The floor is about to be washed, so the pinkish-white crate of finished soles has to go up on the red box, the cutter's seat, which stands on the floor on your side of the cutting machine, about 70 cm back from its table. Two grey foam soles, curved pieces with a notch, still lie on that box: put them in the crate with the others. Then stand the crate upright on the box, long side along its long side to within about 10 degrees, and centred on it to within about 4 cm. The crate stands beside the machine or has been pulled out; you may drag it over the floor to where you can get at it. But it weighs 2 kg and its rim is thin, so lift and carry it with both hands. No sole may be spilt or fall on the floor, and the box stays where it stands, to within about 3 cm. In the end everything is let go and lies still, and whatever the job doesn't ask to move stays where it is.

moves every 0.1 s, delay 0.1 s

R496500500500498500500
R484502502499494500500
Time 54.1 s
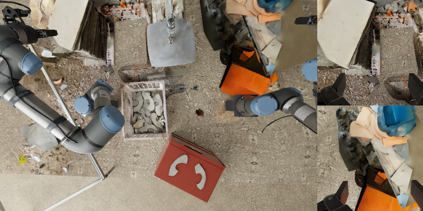C594 R650683347500588548600500499087 L346684344499588548600500501088

R466503503498486500500
R446505502497478500500
R429506498497471500500
R414507492496466501500
R403507483496460501500
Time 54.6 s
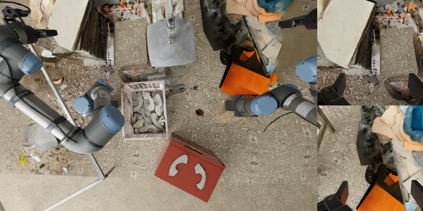C594 R620686346481590539592502540087 L346684344499588548600500501088

R394507471496455501500
R389507457496451501500
R388507442496449502500
R391506426496447503500
R398505411496446504500
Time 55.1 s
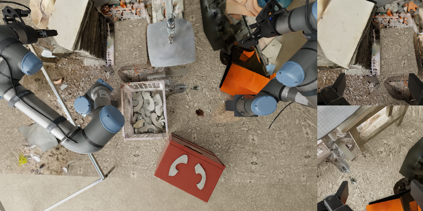C594 R575689327460591512543507590087 L346684344499588548600500501088

R408503399496445504500
R422502389496445505500
R437500383495446505500
R452499379494449506500
R467498381494452506500
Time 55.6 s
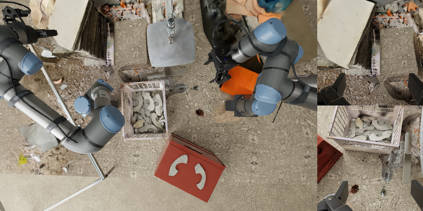C594 R539690277461587468459515590087 L346684344499588548600500501088

R481498386494455506500
R493498395494459505500
R501496406494464505500
R507496419494469505500
R509496435495475504500
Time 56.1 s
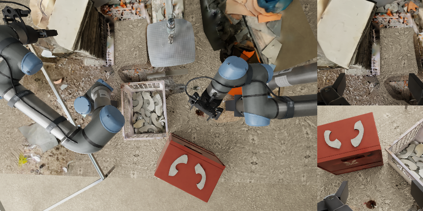C594 R535689228485579441411515543087 L346684344499588548600500501088

R509497453496482503500
R506498472498489501500
R503499488499495501500
R500500497
hold
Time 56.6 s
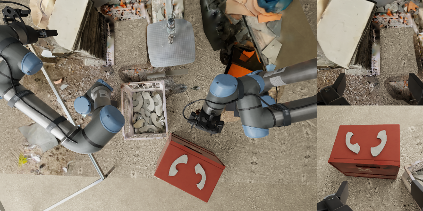C594 R536688218491577437406514530087 L346684344499588548600500501088

hold
hold
R497503497501500499500
R488512489503501496500
R476526477507503492500
R464540463511505489500
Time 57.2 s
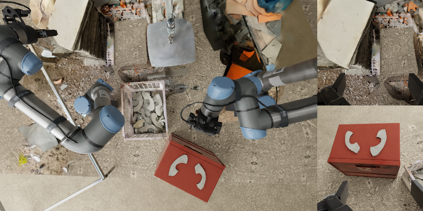C594 R532692214494580440407517532087 L346684344499588548600500501088

R458553450515506487500
R456565438519508487500
R459576427521509489500
R464585418522510492500
R473590414522509495500
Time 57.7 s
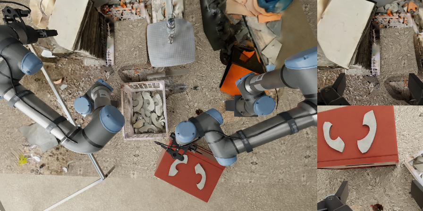C594 R513723186505593465416523549087 L346684344499588548600500501088

R482592413522509497500
R492589417521509500500
R499582425518508503500
R505571438515506504500
R507555453510505504500
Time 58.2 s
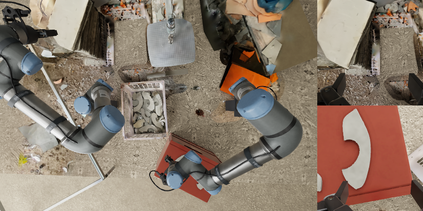C594 R509764148502600496424504565087 L346684344499588548600500501088

R506534471506503503500
R503515487503502502500
R500504496
hold
hold
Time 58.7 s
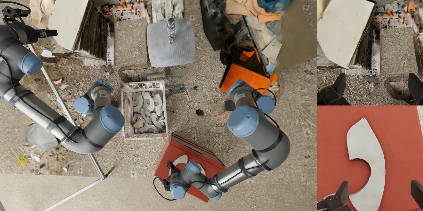C594 R510770143500600500426500567087 L346684344499588548600500501088

hold
R499505500500500500490
R499510500500500500490
R499514500500500500482
R500515502500500500491
R500515502500501500486
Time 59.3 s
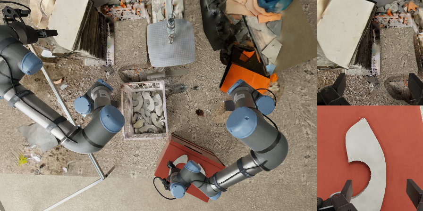C594 R509774143500600500425500567070 L346684344499588548600500501088

R499515501500501500494
R499510501500501500494
R499509501
R500509502
R500509501
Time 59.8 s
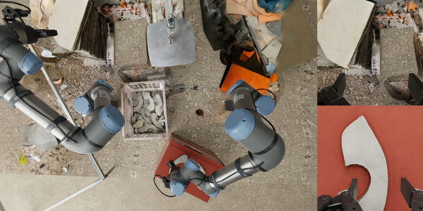C594 R509779143500600500426500567063 L346684344499588548600500501088

R500509501
R500508501
R500508501500500499460
R500506501500500499460
R500504501500500500460
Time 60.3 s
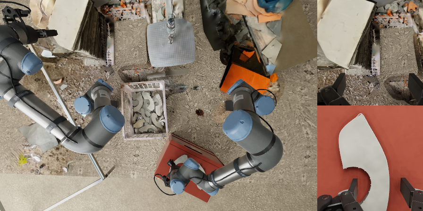C594 R509782143500600500426500567038 L346684344499588548600500501088

R499501501500500500460
R499501501500500500470
R500500501500500500477
R500500501500500500477
R500500501500500500477
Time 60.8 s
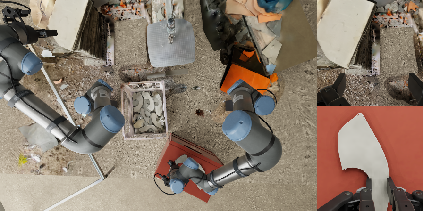C594 R509783143500600500426500567023 L346684344499588548600500501088

R500495501
R500491500
R500487500
R499486499
R499486499
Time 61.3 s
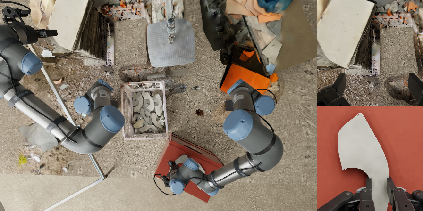C594 R509780144500600500426500567023 L346684344499588548600500501088

R499486498
R499490499
R500494499
R500498499
R500498499
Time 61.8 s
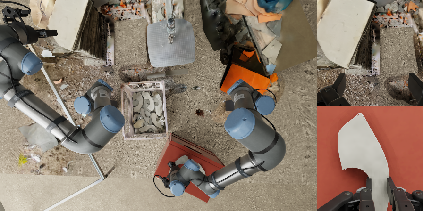C594 R509777143500600500426500567023 L346684344499588548600500501088

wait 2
R490499506500503500490
R465499525500511500490
R431499554500521501490
R406501585501530500490
R396501609501535500490
R433502576501523500490
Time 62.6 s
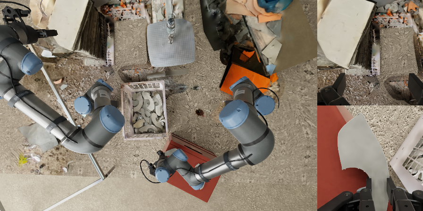C594 R480775171500600501452500588023 L346684344499588548600500501088

R440502582500523500490
R443502590501524500490
R435502612500529500490
R462503575501518500490
R484503535500508500490
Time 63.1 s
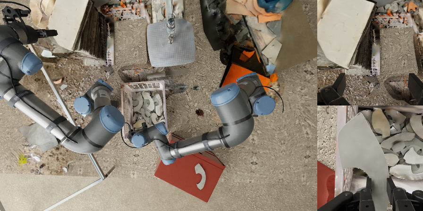C594 R455776213500600501488499599023 L346684344499588548600500501088

R497502508
R500502501
R501502500
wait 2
R496515505
R485550519500501499490
R475596538500502498490
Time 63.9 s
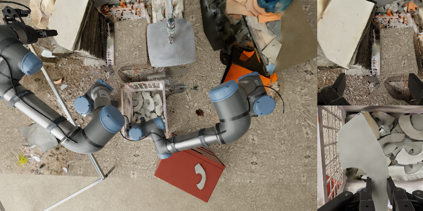C594 R453782216500600501489499599023 L346684344499588548600500501088

R474631554500503497490
R483642562500502497490
R495628558500502497490
R501588542
R502541519
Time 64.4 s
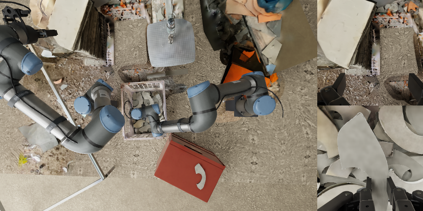C594 R447839241504600501493499600023 L346684344499588548600500501088

R500510505
hold
hold
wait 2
R500498500500500500539
R500495500500500500539
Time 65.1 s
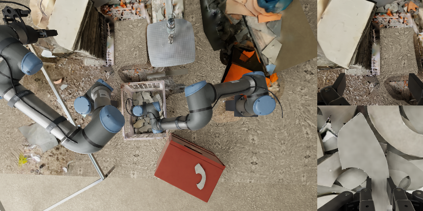C594 R447840241504600501493499600028 L346684344499588548600500501088

R500496500500500500539
R500496500500500500529
R500498500500500500516
R500498500
R500498500
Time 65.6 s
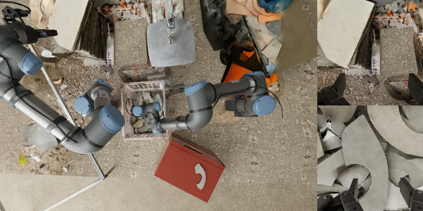C594 R447839241504600501493499600062 L346684344499588548600500501088

R500498500
R500498500
hold
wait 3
R499486491500497500500
R499450469501488500500
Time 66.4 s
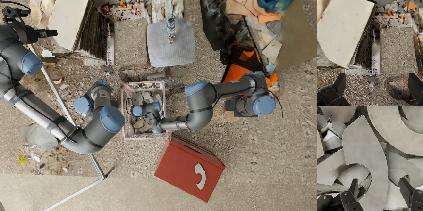C594 R447836240504600501490499600062 L346684344499588548600500501088

R503404442503477501500
R512371424505469501500
R511411448504479501500
R519414452504479501500
R525420458503480500500
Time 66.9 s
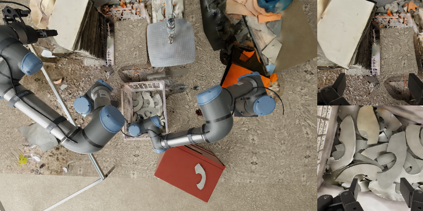C594 R451792214501600508455494589062 L346684344499588548600500501088

R527417457503479500500
R513462482501490500500
R503491496
hold
hold
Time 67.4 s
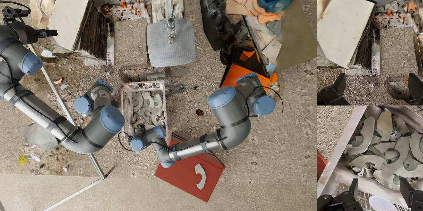C594 R456777206500600510444492582062 L346684344499588548600500501088

hold
R505499491500499500500
R519497465500493500500
R541495430499485500500
R566492400498477500500
R590491383497472499500
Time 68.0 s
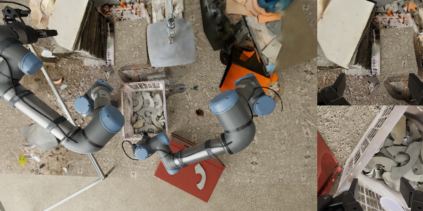C594 R468775185499600509431493572062 L346684344499588548600500501088

R564493422498481499500
R577494422498479499500
R599493417498474499500
R589494427498477499500
R591495441498477499500
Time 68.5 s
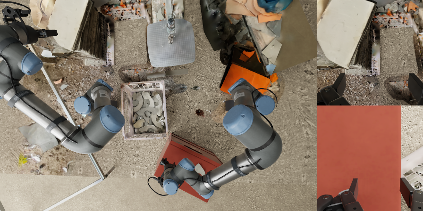C594 R508771144498600504409496540062 L346684344499588548600500501088

R603496445498475498500
R592496452498478499500
R582496467498481499500
R580498474498482499500
R594498473499479498500
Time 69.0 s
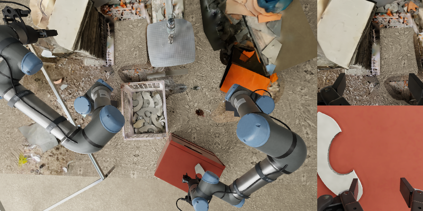C594 R551770123499600500400499506062 L346684344499588548600500501088

R558499486499487499500
R526500495500494500500
R506500499
hold
hold
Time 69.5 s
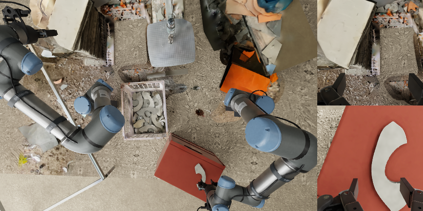C594 R562769120500600500400500498062 L346684344499588548600500501088

hold
R500506499
R499512499
R499517500
R498518501
R498518501
R498517501
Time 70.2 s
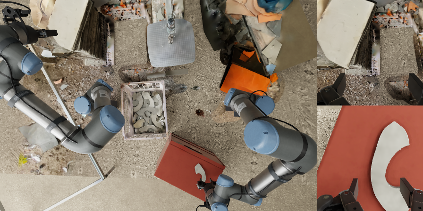C594 R561776120500600500400500498062 L346684344499588548600500501088

R500512502
R500511502
R500512501
R500513501
R500511501
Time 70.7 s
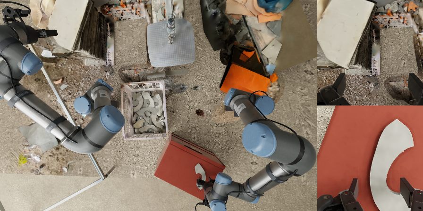C594 R561780120500600500400500498062 L346684344499588548600500501088

R500510501
R500509501500501500460
R500508501500501500460
R500505501500501499460
R500503501501500499460
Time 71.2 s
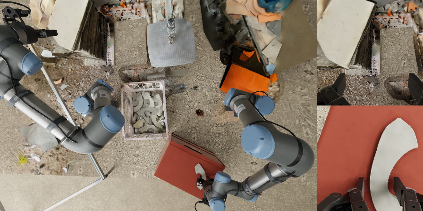C594 R561783120500600500400500498026 L346684344499588548600500501088

R500502501501500500471
R500502501500500500477
R500502500500500500477
R501501501500500500477
R500496501
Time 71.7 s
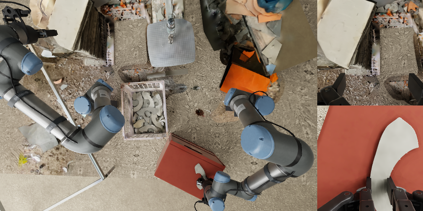C594 R561783120500600500400500498023 L346684344499588548600500501088

R500492501
R500488500
R500486498
R499485498
R500485499
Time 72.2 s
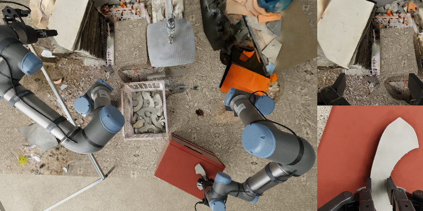C594 R561779120500600501400500498023 L346684344499588548600500501088

R499489499
R500494499
R499498498
R500498499
R499498499
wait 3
R493499501
R474499506
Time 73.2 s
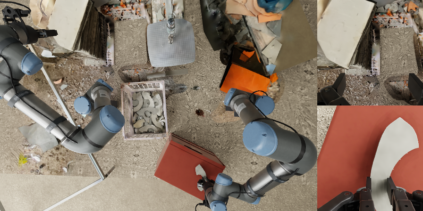C594 R559776121500600500400500498023 L346684344499588548600500501088

R447499516500501499490
R420500529501502499490
R399501544500503499490
R384501560500504500490
R376501579500504500490
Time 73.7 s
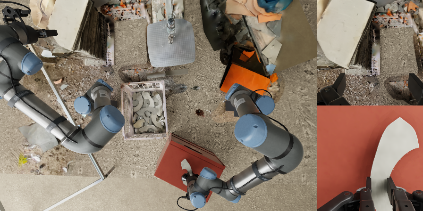C594 R524776136500600499400500502023 L346684344499588548600500501088

R375501596501504499490
R421502567
R427503574500502499490
R426503590500503500490
R435503581
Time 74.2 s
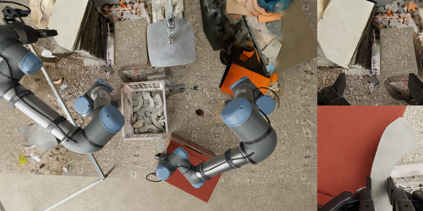C594 R481775175500600499400500507023 L346684344499588548600500501088

R447503580
R451503585500502499490
R442503609
R462503584500503499490
R478503554
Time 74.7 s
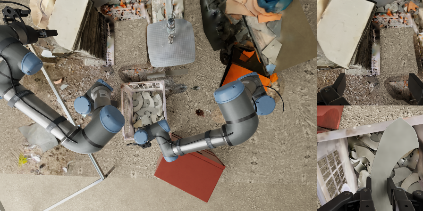C594 R458775218500600499401500511023 L346684344499588548600500501088

R491503523
R499503506
R501503500
R501503500
R501503500
R501503500
R501502500
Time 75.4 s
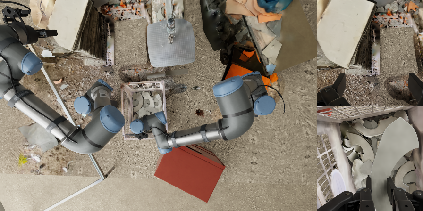C594 R456776222501600499401501511023 L346684344499588548600500501088

hold
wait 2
R495514504
R483548514500497500490
R469592530500495499490
R465627545500493499490
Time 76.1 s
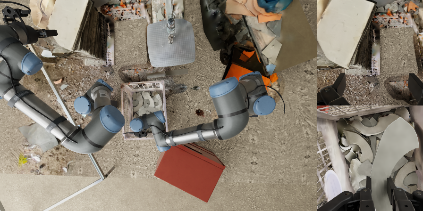C594 R450798229502600500400502507023 L346684344499588548600500501088

R473640552500493498490
R486627549500494499490
R495588536500496499490
R499540518
R498509505
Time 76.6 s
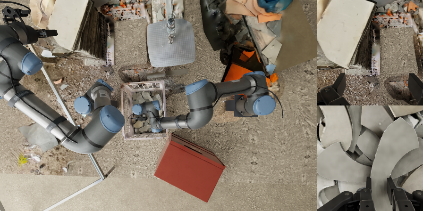C594 R446840245504600500400504500023 L346684344499588548600500501088

R498498500
R498498500
R498499500
R498499500
R499499500
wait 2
